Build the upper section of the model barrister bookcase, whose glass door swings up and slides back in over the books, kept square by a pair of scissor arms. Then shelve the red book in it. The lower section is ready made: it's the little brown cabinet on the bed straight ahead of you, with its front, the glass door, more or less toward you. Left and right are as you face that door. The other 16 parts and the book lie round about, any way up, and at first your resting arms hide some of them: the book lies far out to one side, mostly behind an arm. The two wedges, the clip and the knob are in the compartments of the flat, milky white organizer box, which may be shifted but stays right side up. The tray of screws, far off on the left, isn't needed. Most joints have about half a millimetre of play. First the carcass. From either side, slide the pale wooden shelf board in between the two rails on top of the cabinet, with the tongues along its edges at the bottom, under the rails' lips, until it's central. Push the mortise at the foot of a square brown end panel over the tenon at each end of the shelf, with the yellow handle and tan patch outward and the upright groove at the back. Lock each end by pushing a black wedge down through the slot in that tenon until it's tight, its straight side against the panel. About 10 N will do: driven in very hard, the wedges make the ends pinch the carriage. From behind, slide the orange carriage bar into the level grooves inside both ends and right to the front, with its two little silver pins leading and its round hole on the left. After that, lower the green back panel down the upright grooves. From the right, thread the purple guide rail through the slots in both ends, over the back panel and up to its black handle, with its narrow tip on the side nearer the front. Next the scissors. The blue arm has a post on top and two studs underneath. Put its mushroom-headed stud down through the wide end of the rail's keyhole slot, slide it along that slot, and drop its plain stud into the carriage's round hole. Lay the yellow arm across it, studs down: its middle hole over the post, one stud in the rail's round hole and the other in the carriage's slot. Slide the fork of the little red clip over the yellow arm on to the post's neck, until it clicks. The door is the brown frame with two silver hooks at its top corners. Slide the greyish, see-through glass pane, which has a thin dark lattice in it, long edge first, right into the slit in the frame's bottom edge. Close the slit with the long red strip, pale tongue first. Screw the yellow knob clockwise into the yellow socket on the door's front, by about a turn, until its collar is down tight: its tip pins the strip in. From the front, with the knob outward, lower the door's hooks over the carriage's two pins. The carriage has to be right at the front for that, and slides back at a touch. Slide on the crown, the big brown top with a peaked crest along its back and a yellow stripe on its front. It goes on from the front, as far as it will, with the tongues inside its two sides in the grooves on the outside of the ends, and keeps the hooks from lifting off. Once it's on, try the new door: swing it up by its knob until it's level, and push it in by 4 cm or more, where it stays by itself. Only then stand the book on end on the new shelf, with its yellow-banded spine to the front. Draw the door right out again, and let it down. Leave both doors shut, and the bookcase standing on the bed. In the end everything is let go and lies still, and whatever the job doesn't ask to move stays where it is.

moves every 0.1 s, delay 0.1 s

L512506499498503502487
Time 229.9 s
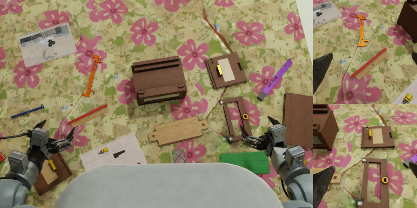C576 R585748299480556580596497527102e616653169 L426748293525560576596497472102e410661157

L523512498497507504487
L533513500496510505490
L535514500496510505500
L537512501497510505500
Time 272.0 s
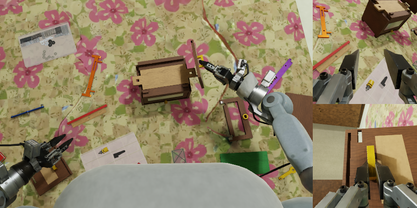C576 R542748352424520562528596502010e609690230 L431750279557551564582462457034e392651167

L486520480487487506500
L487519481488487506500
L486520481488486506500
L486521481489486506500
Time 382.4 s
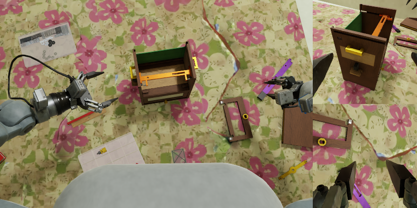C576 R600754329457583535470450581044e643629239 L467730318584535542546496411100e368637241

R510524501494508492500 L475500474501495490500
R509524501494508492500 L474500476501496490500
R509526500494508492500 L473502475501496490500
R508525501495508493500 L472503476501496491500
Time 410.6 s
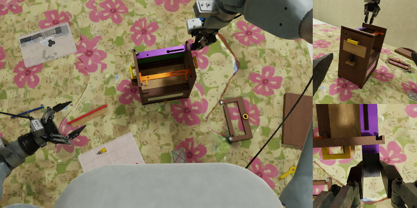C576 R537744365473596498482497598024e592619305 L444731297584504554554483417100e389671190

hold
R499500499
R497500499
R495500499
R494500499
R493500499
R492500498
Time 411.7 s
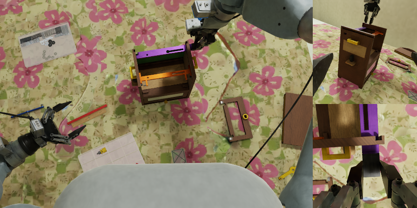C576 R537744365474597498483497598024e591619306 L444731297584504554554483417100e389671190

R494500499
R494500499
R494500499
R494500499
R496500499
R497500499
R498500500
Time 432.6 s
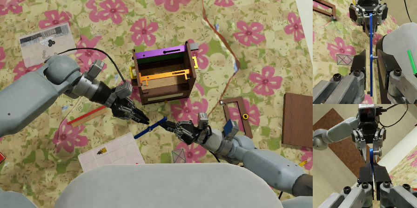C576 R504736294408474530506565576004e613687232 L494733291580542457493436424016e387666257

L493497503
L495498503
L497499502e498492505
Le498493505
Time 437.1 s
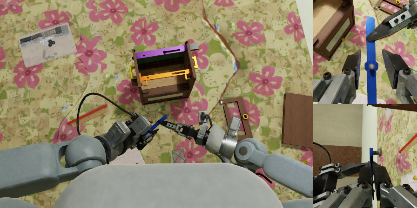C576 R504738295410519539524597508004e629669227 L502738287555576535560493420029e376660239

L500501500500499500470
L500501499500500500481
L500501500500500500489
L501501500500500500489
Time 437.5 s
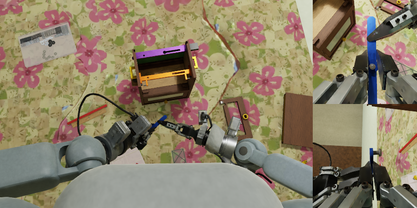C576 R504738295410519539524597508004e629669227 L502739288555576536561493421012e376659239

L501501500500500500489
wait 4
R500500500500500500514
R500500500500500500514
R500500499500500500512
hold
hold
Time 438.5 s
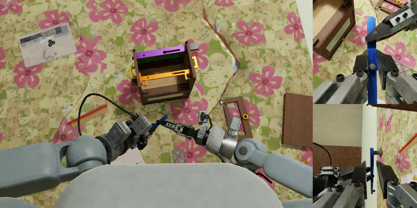C576 R504738295410519539524597508016e630669227 L503739287555576536561493421012e376660240

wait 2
R512498496 L500498511499497501490
R523496491 L501495523498494503490
R527496490502499498500 L504491535498493503490
R523495492503499497500 L505489540498492503490
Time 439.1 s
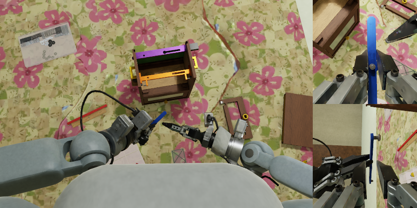C576 R510737292410520539525597508017e632665226 L503738292551578536565492425012e378662242

R520495494503499497500 L503490539499492503490e516507529
R519494498506497495523 L504491538499492503490e516503533
R520493503508496493523 L503493539499492504490
R520492508509496492516 L505493538499492504490
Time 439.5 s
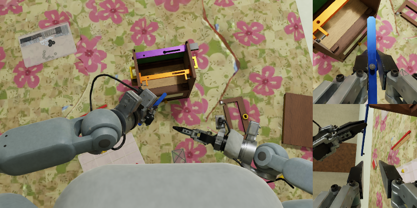C576 R519736290410523537531594515030e636657226 L504736307542582538574493433012e385667253

R518492512509496492500 L503493540499491503490
R517493516509495492500 L504493541498490503490e521498534
R517494519509495492500 L502494540498490504490e521492537
R516495522509495491500 L503495542500492504490
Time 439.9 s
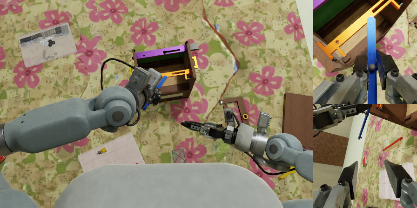C576 R525733294410529534539587529039e639650227 L506734321533586539583494444012e394670264

R515496522509495491500 L503499540500491504490
R514496523509495492500 L502499539499491504490e523492530
R514497524509494492500e500501503 L504506537499494502490e518486528
R514497526510494492500 L500513538501497502490
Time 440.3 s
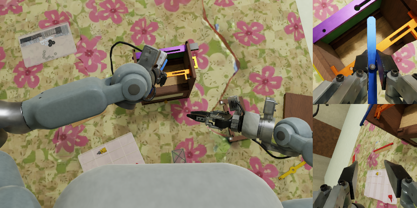C576 R530732301411535530545578543039e640647230 L507734336524588541589497454012e403668275

R512495526509495493500 L500518529
R512496527510493492500 L500509516e505486514
R512496533512491491500 L499502505e500480515
R513496538513490491500 L498498503
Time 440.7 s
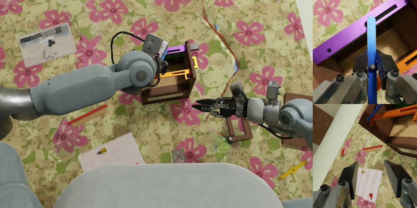C576 R534731310413542525548565558039e639649233 L508739345523588542590498456012e406664281

R513496538513489491500 L498499501
R512497539512489491500 Le500484510
R511497539512489491500 Le500480513
R510498538511489492500 L498498502
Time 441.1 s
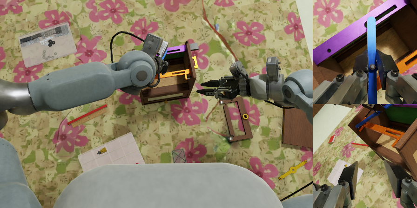C576 R538731324415549518544547577039e636654241 L508739345523588542590498456012e406660284

R509499537511488493500
R509500538511487493500
R508500538511487493500 Le501485509
R507501539511487493500e480511535 Le502482511
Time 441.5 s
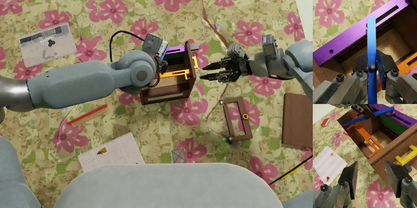C576 R540732337418556510531529590039e630658253 L507739345522588542590498456012e405657286

R507502537510487494500e478509537 L499498502
R505501538510487495500
R506503538510486494500
R503502524505492497500 Le503490506
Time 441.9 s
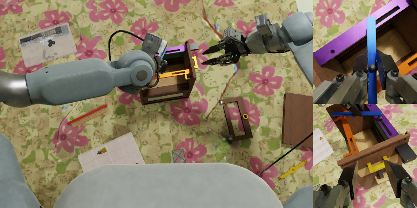C576 R541733350421562502512512598039e621661267 L507739346522588542590498456012e405652289

R503503521504494498500 Le503488507
R503507519505491497500
R499504521505491497500
R502501515503496498500e489490519
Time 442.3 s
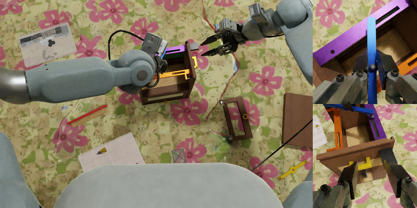C576 R541735358424564497499504600039e613661278 L507739346522588542590498456012e406649290

R501503511502497498500e492490515
R501507509503495497500 Le503492505
R497505508503495499500 Le503491506
R498504507502496499500
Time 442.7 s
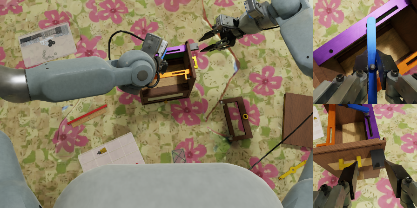C576 R540737362425566494492500600039e608659285 L507739346522588542590498456012e406648291

R500504506501497499500
R499503506501497499500e491492512
R500504506502497499500e492491512
R501504507502497498500
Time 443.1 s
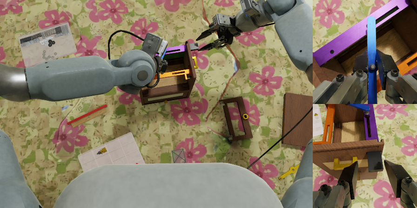C576 R538739363426567491487498599039e604658288 L507739346522588542590498456012e406647291

R501501505 Le502495503
R501499503 Le502495503
R502499501
hold
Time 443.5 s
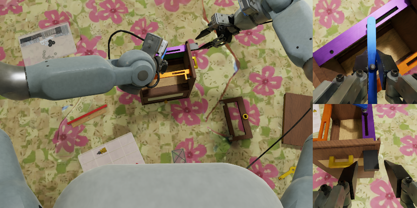C576 R538739365427568491485497599039e602657290 L507739346522588542590498456012e406646292

hold
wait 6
R497504499
R494507499
R492508499
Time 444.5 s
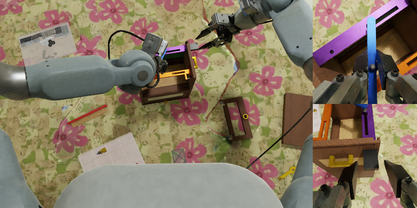C576 R538740365427568491484497599039e602657291 L507739346522588542590498456012e406646292

R493508499
R496506500
R496506500e499496503
R495506500e499495504
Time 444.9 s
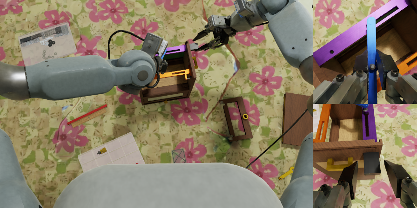C576 R535742364427568490484497599039e600658291 L507739346522588542590498456012e406646292

R496507499
R496504501
R497501501
hold
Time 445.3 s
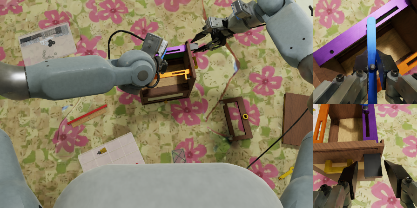C576 R534744364427568490484497599039e600657292 L507739346522588542590498456012e406646292

R500501501500500500494
R500501501500500500494
R499500501500500500488
R499499500500500500488
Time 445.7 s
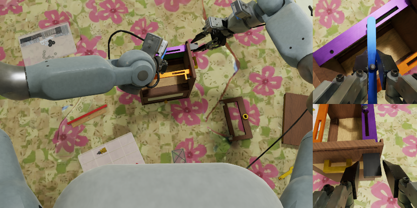C576 R534744364427568490484497599033e599657292 L507739346522588542590498456012e406646292

R499500500500500500488
R499500500500500501488
R499500500500500501488
R499500500500500500494
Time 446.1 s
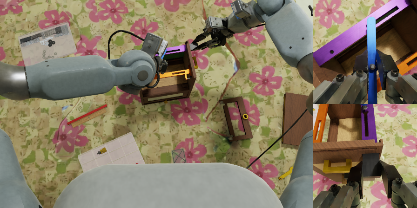C576 R534744364427568490484497599024e599657292 L507739346522588542590498456012e406646292

R499500500500500500494
R499500500500500500494
R499500500501500500504
hold
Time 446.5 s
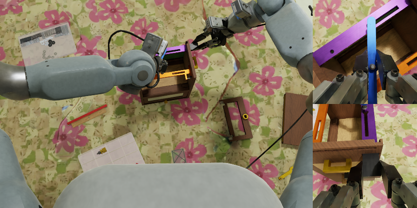C576 R534744364427568490484497599024e599657292 L507739346522588542590498456012e406646292

hold
hold
hold
L499503500
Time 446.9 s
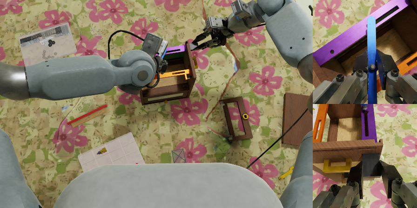C576 R534744364427568491484497599024e600657292 L507739346522588542590498456012e406646292

L499506499
L498507499
L498507499
L499506500
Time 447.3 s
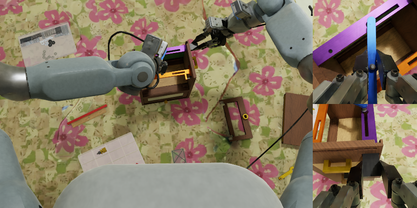C576 R534744364427568491484496599024e600657292 L507740345523588542590498456012e406646292

L500505500
L500505500
L500505501
L499507500
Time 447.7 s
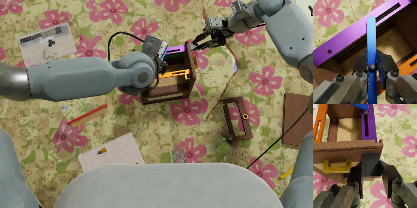C576 R534744364427568491484496599024e600657292 L507741346522588542590498456012e407647292

L500508499
L499507499
L499504499
hold
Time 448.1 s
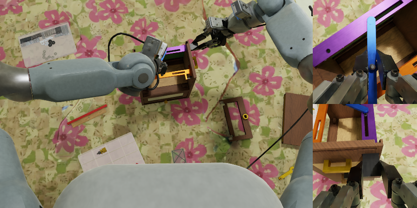C576 R534744364427568491484496599024e600657292 L507743346522588542590498456012e407647292

hold
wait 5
L501500499
L502500499
L502499499
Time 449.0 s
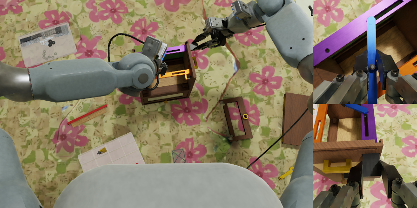C576 R534744364427568491484496599024e600657292 L507743346522588542590498456012e407648292

L501498499
L502498500
L505498500
L506498502
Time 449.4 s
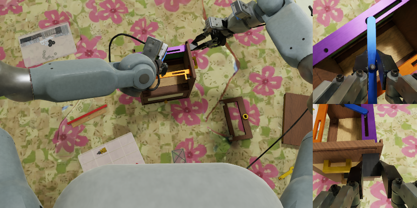C576 R534744364427568491484496599024e600657292 L508743345522588542590499456012e408648292

L507498502
L506498501
L503499500
L502499500
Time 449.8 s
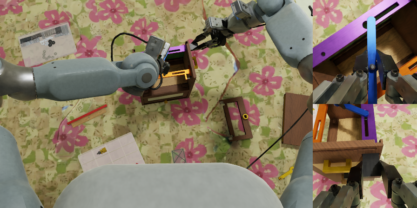C576 R534744364427568491484496599024e600657292 L509743346522588542590499456012e409648293

L502499500
L502499500
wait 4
L503499500
L505499501500502500490
L506499501500503501490
L506499501499504501490
L504499501498502501490
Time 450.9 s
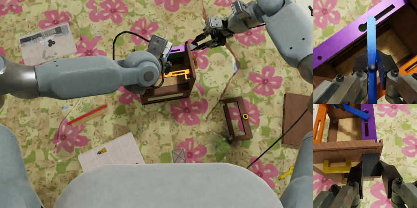C576 R534744364427568491484496599024e600657292 L511743347522588541589499454012e410648294

L502499500498501501490
L501499500498502501490e505488507
L500499500498503501490e504485507
L499499501499506501490
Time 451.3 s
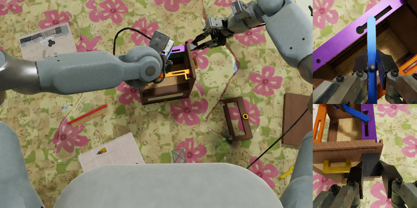C576 R534744364427568491484496599024e600657292 L511743347522590538588498452012e411645295

L498500501500508501490
L497500501500508500490
L497500501499508500490e498482504
L496500501499508500490e499478505
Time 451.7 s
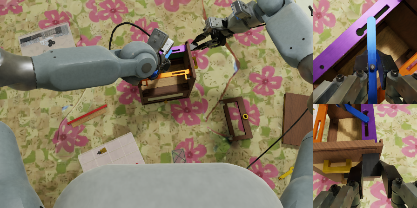C576 R534744364427568491484496599024e600657292 L510742347526590534582498443012e411641296

L496500502500509501490
L497500501500505501490
L498500500
hold
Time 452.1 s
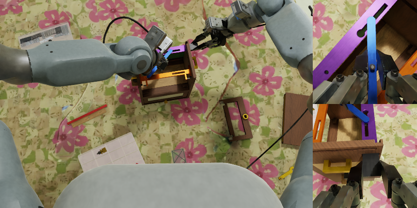C576 R534744364427568491484496599024e600657292 L509742348528590532577498436012e410636297

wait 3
L498501499
L497501499501500499490
L498501499502500499490
L499501499502500498490e501490502
L500501500e502489503
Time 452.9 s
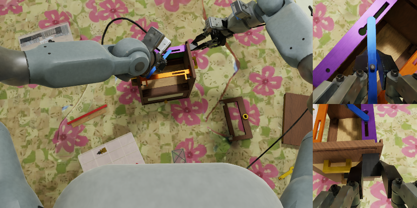C576 R534744364427568491484496599024e600657292 L509743347529590533577498436012e409635297

L499501500502501499490
L501502500503500498490
L500502500503500498490
Le500498500
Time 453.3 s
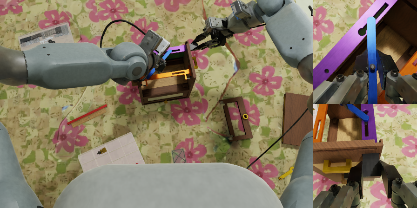C576 R534744364427568491484496599024e600657292 L509743347532588536576499435011e409633297

Le501497501
hold
hold
hold
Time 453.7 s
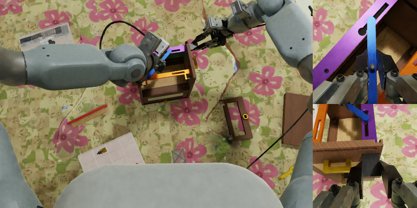C576 R534744364427568491484496599024e600657292 L509743347532587537576499436011e409633297

L500501500500500500514
L500501500500500500508
L500500500500500500506
hold
hold
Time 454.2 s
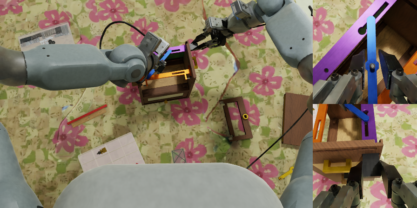C576 R534744364427568491484496599024e600657292 L508743347532587536576499435019e409633297

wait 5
R500500500500500500514
R500500500500500500514
R500500500500500500511
hold
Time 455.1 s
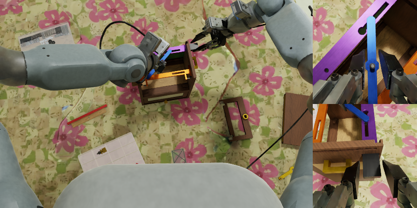C576 R534744364427568491484496599035e600657292 L509743347532587537576499435019e409633297

hold
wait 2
R508492501 L496490495
R516484502 L493480491
R526481498502499497500 L493479490501505499500
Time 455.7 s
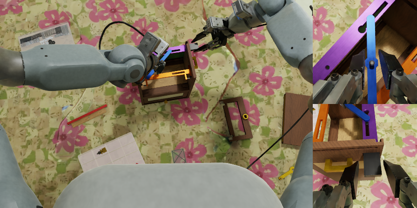C576 R536743364427568491484497599037e601656291 L507741346532587536577499436019e407632296

R530483492504498494500 L496484490503510498500
R519489492503498496500 L495493492502507499500
R515496486503498496505 L495497491502507499511
R520501479504497493505e528483481 L496496490503511498511
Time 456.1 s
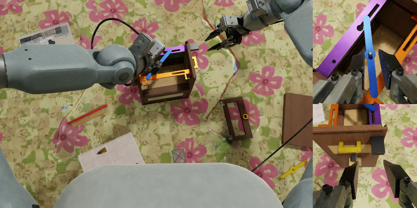C576 R546737362432573492482494598038e611651287 L506735343538585536569500428020e401627293

R528503474504497492500e531481477 L493497489503512498508
R515501483503497495500 L495498493502507499500
R513502482503497495500 L496499492502506499500
R519504478504497493500 L497497490504510498500
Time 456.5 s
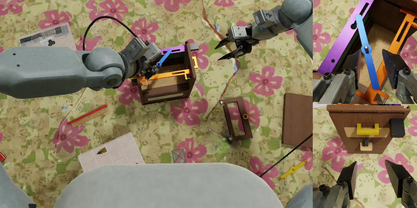C576 R555739354439579494479491597041e620646280 L504734339545583534559501419029e397625290

R525506473503497492500 L493498488504511498500
R512503482502498496500 L494500492502506499500
R511504482502497496500 L495500492503507499500
R518508477503496493500 L497498490505510498500
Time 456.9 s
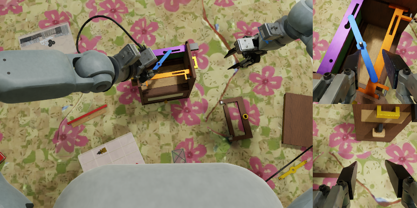C576 R563740346446584496474488596041e627642272 L502733336551580532548505412029e393623287

R523510472503497492500 L493500489504510498500
R512506481502498496500 L495501492502507499500
R512506480501497496500 L494500493503506499500
R518508477502496493500 L495499491505509497500
